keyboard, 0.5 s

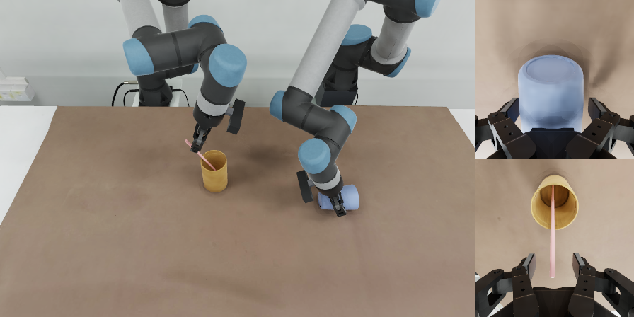R -103 657 534, -32 95 6, -16 1 -99, 48. L 326 843 454, 47 88 5, -9 -1 100, 85. Camera 870, 1 81 58, 100 -1 0

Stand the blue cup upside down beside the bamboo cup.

L> a2 f1 l5
